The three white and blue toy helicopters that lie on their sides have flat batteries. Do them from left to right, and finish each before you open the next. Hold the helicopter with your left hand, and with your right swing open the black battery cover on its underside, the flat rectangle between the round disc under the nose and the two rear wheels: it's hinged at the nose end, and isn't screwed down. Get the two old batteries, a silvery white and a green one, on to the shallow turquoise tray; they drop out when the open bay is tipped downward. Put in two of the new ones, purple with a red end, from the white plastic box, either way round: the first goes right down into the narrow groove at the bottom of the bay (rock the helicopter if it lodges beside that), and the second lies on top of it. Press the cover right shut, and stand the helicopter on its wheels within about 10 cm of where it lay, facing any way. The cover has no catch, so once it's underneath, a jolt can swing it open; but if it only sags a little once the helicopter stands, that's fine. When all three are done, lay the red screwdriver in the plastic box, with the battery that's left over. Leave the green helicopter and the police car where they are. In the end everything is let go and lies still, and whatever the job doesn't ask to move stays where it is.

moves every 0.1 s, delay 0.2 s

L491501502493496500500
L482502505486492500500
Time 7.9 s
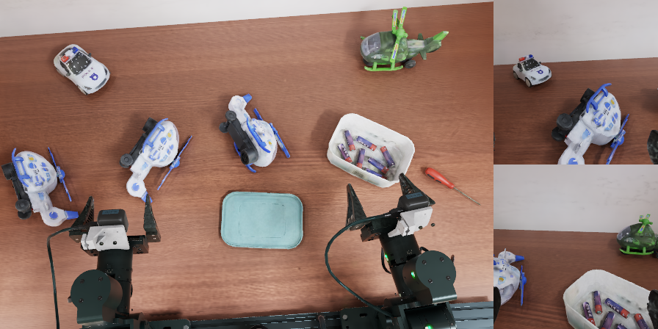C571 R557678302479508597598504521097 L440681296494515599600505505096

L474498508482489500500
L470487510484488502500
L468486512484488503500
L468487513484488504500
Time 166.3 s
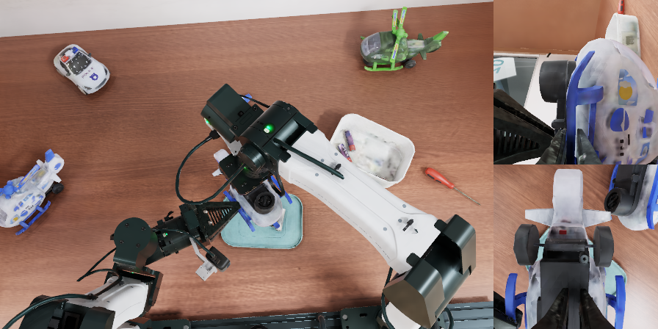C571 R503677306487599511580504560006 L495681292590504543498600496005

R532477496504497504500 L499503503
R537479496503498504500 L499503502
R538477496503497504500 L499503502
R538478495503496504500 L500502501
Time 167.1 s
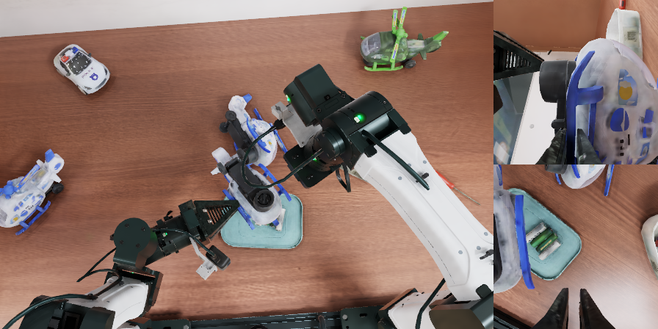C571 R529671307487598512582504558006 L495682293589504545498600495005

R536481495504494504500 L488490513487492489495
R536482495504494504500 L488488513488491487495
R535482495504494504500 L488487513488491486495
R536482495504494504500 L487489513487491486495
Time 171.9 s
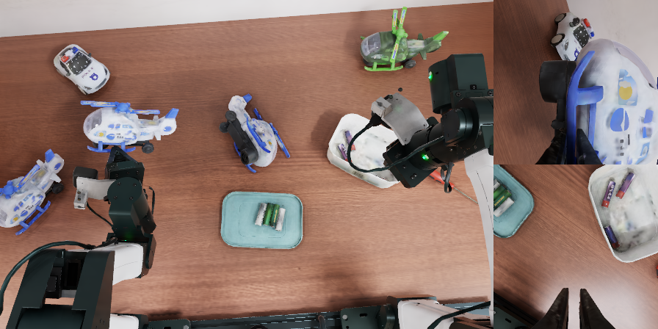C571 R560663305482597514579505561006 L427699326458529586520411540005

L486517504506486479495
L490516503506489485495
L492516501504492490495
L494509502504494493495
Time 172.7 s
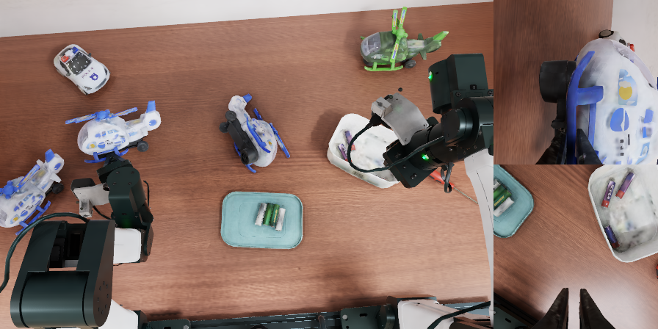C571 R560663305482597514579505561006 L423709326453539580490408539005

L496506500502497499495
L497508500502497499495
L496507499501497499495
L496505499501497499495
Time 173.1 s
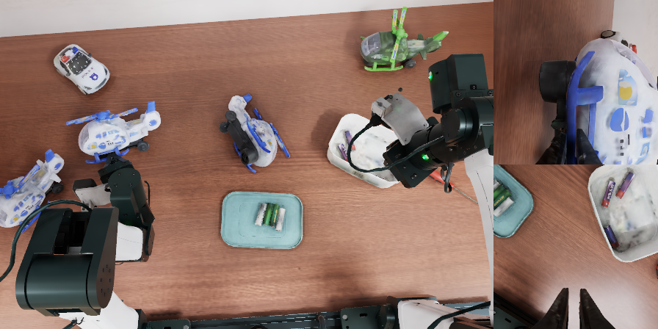C571 R560663305482597514579505561006 L423712327453538580490408538005

L497502499
L497502499
L497502499
L497502499
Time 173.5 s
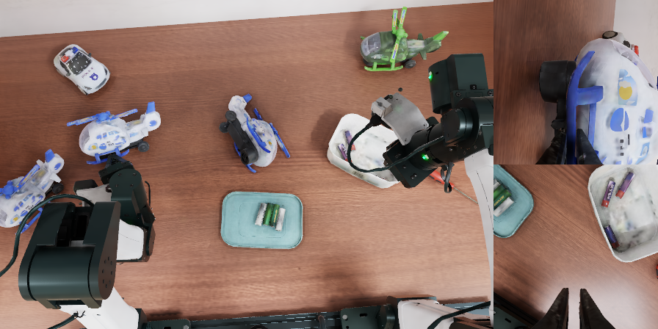C571 R560663305482597514579505561006 L423712327453538580489408537005

L497502499
L497501499
L498501499
hold
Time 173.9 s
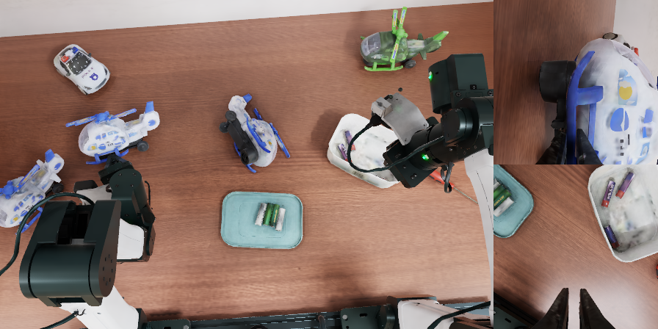C571 R560663305482597514579505561006 L422713327452538579488408536005

hold
hold
hold
L500501499499500500514
L500502498499500500507
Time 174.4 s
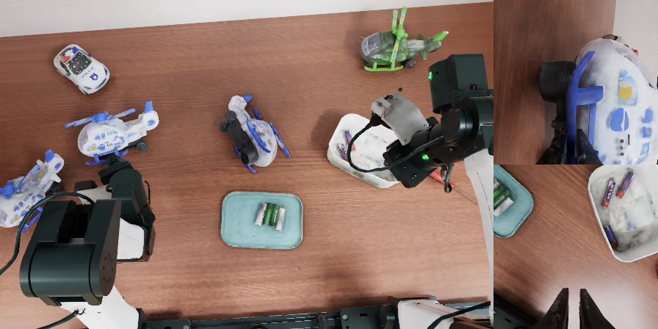C571 R560663305482597514579505561006 L422713327451537579488408536005

L502506496498501499500
L504510494497501499500
L505515492496502498500
L506519490494502497500
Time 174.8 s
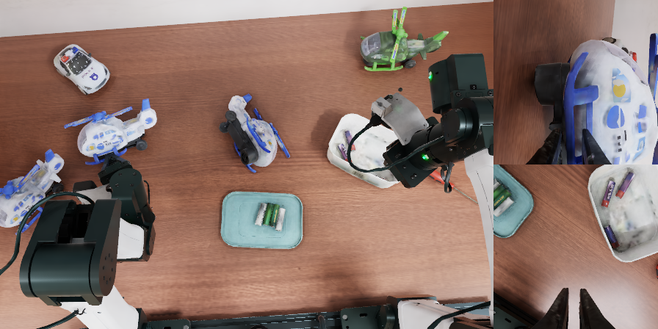C571 R560663305482597514579505561006 L422713327450537578488407536012

L507520489493502497500
L507520488493502497500
L508518487494502497505
L508514487495502497505
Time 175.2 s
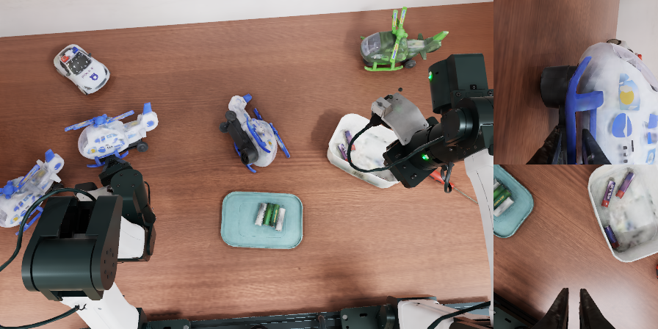C571 R560663305482597514579505561006 L421715326450539577487408538012

L509510485495502498509
L511507484495503498506
L515501480496503498509
L517493478499503498507
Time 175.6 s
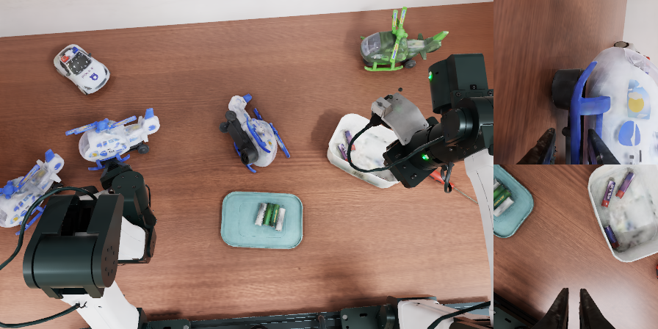C571 R560663305482597514579505561006 L422718323450542575486410541021

L520479481499503499500
L521472481497504500500
L525467492498506502500
L529471499497508503500
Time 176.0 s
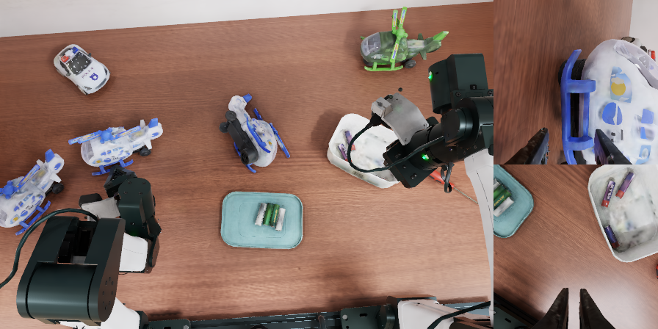C571 R560663305482597514579505561006 L428711318452545575488412545028

L535485508492511506500
L539486518492514507500
L530491516494511506500
L530495515491512507500
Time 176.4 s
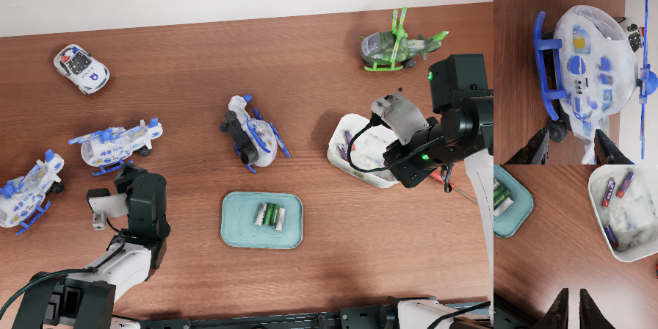C571 R560663305482597514579505561006 L438705321457548576498415552028

L534501515487512509500
L532501515488512508500
L534498517488512508500
L535499517486512509500
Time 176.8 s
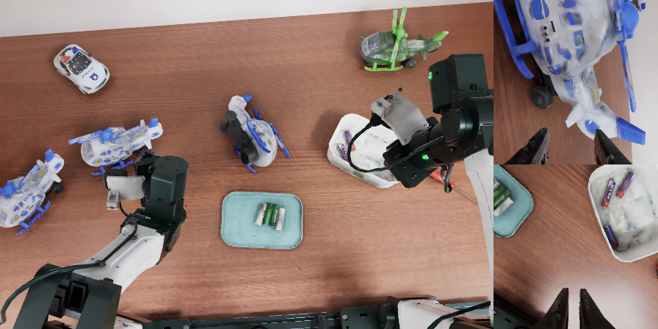C571 R560663305482597514579505561006 L447704326461553575509421561028

L532498515489511508500
L533496516488511508500
L534496515485512510500
L530497514489510508500
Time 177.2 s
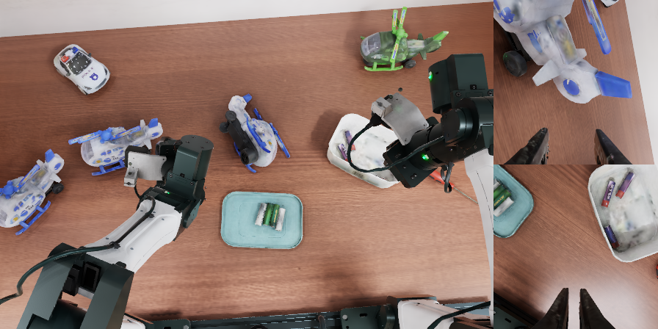C571 R560663305482597514579505561006 L455702331462559571520430569028

L531494514489511509500
L532496512485513511500
L538492514484516512500
L540490514484517512500
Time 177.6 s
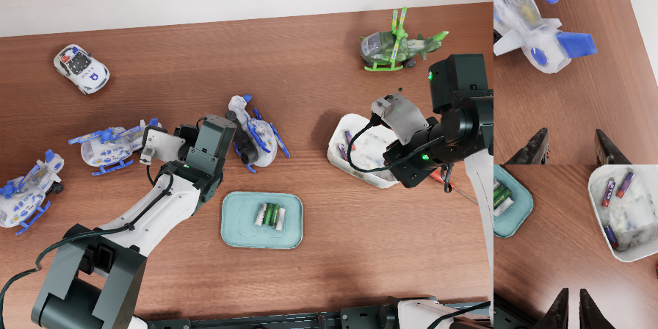C571 R560663305482597514579505561006 L464700337463565566533443575028

L540492511484518512500
L540493510484519512500
L539495505483519512500
L540495503482518512500
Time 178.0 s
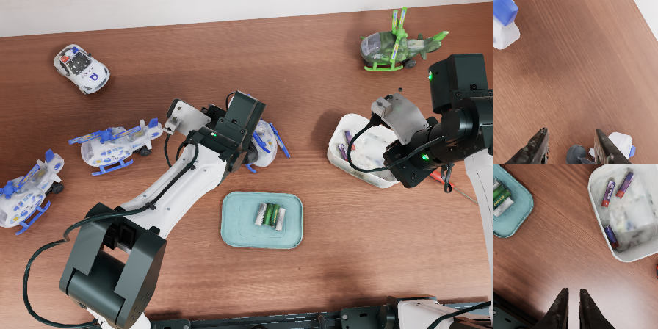C571 R560663305482597514579505561006 L475695342463570561551461576028

L542497498481518512500
L543497495482517511500
L543499489481516511500
L543499485481515511500
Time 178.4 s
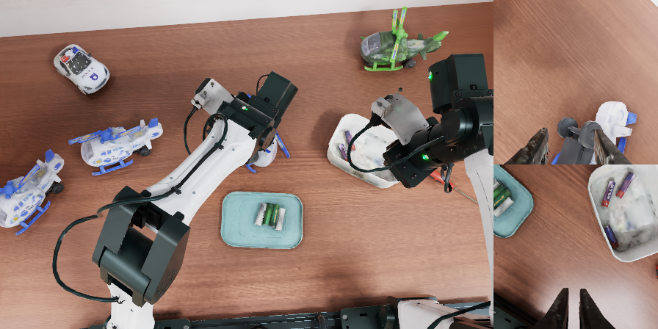C571 R560663305482597514579505561006 L486692343461575553567484572028

L543500480482515511500
L541502478484514509500
L532503481488511506500
L526506482490510505500
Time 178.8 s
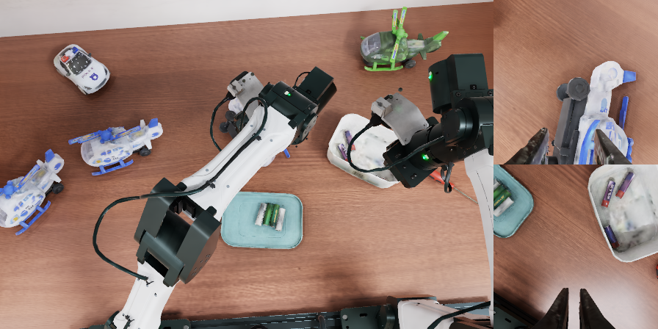C571 R560663305482597514579505561006 L498689338457578545577507563028

L520508482490509505500
L519509481489509505500
L517509482490508505500
L511512487492506503500
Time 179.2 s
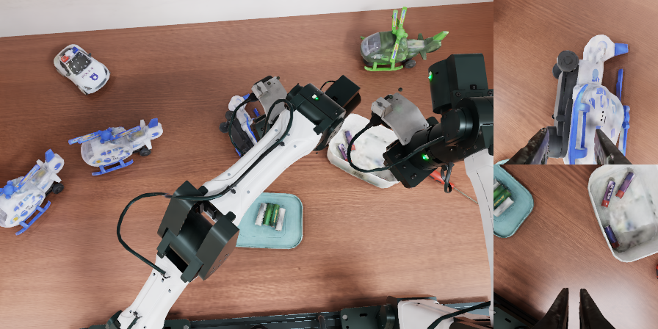C571 R560663305482597514579505561006 L504689335456579543582515556028

L506514491493505502500
L503515493494504502500
L501518493493503502500
L499520492493503503500
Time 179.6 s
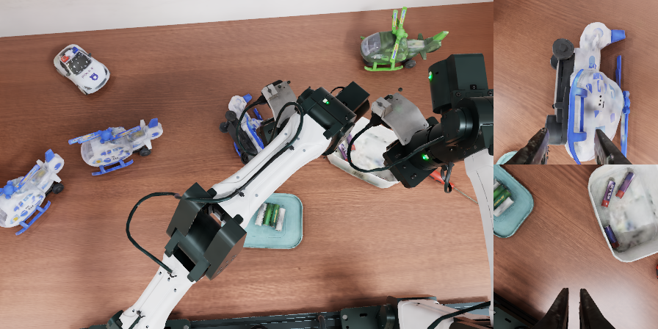C571 R560663305482597514579505561006 L507689334456579543584518552028

L498520492493503503500
L498518491493503503500
L499514491493502502500
L500511491494502502500
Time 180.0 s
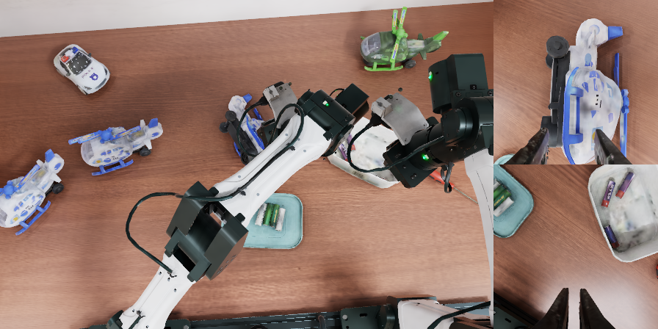C571 R560663305482597514579505561006 L507692334456579543584519550028

L500511491494502501500
L500510491494502501500
L500511491494501501500
L500508493496501501500
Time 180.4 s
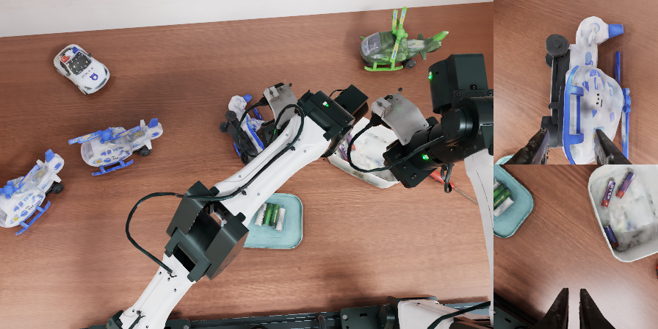C571 R560663305482597514579505561006 L507693333456580542584521549028

L500506495497501501500
L499504496
L500501498
hold
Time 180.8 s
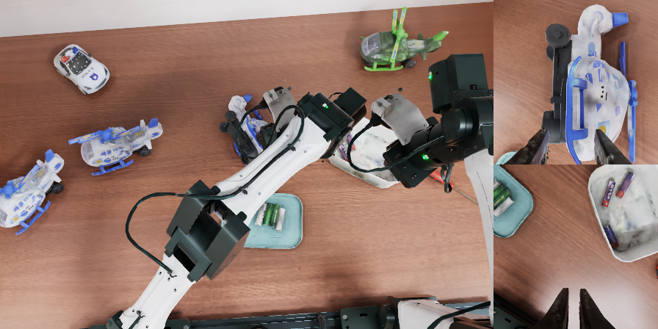C571 R560663305482597514579505561006 L506695332456581539585522548028

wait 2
L495506503
L491512506
L491510506
L489504507
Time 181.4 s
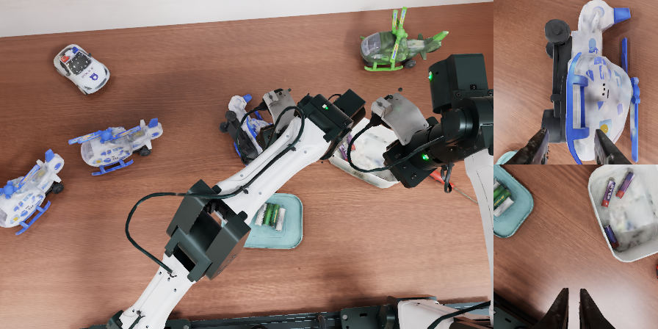C571 R560663305482597514579505561006 L506698332456581539585524547028

L491500508502500498500
L492498507
L492494506
L493491507502500497500
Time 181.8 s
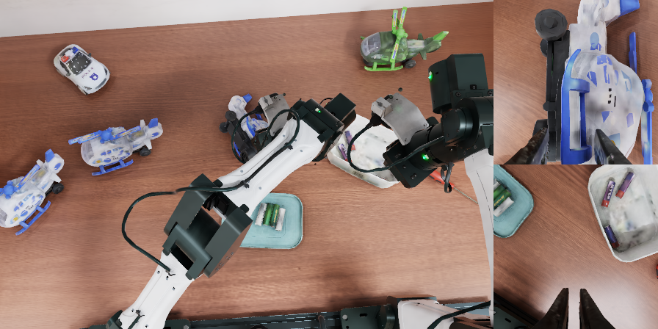C571 R560663305482597514579505561006 L503704333455581538585526546028

L493491507502500497500
L492493507502500497500
L492494506
L493494504
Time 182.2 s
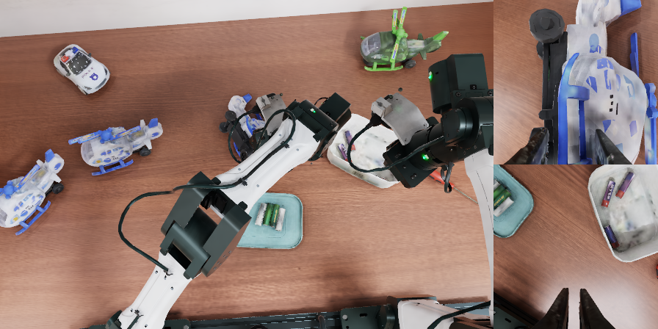C571 R560663305482597514579505561006 L503705335456581539586524546028

L493494503
L493494503
L493494503
L493494503
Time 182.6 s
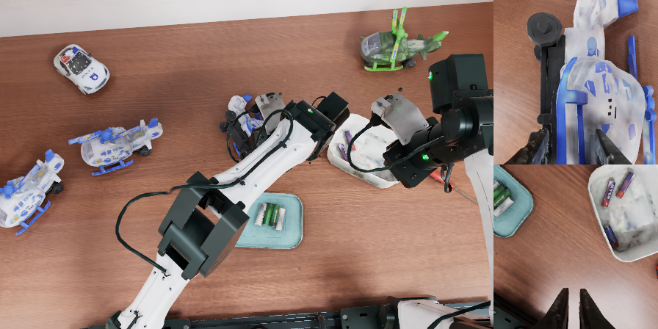C571 R560663305482597514579505561006 L503705335457581539586524545028

L493494503
L494494503
L495494502
L497494502
L499495501
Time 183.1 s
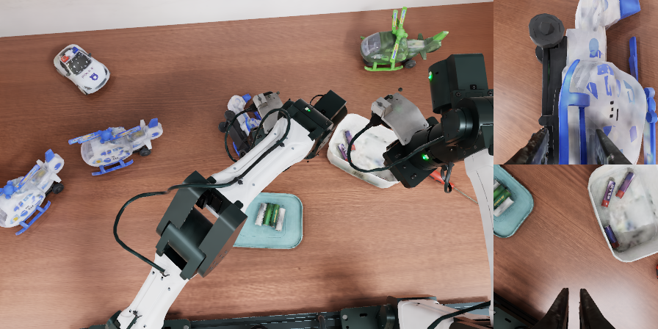C571 R560663305482597514579505561006 L501705335457582539586523546028

L500495501
L501496500
L502496501
L502496501
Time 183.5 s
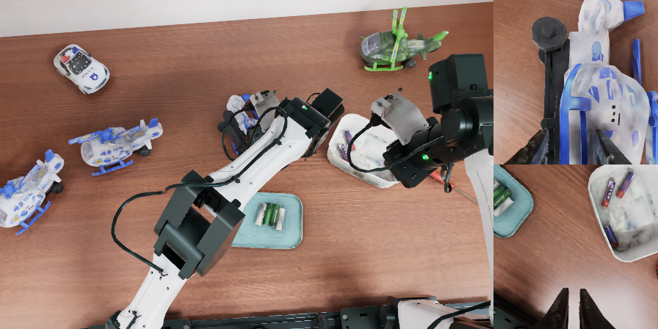C571 R560663305482597514579505561006 L500704335457582538585523546028

L502496501
L502496501
L502496501
L502497501
L502497501
L502498501
L502498501
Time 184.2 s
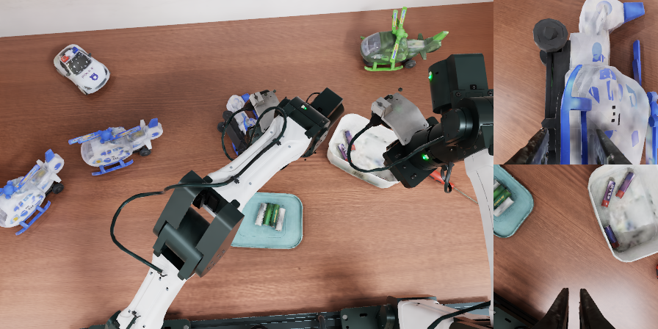C571 R560663305482597514579505561006 L500704335457582538586523547028

L502498501
L502498501
L501498501
L501498501
L500499502501500500472
L499498504501500500472
L499499503501500500481
L500499503501500500481
L500488503501501501481
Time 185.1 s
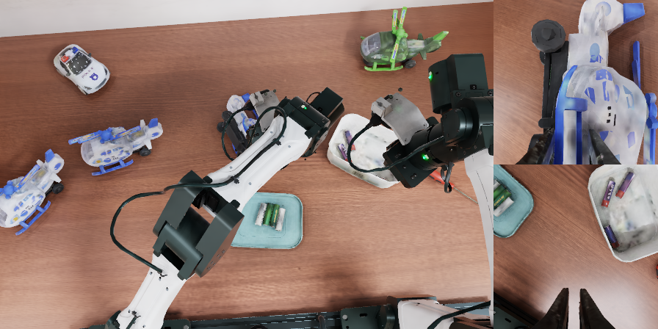C571 R560663305482597514579505561006 L500704336457582539586523546019

L501477503502503501490
L502473504504509502490
L502474503505514503490
L499477501506519506490
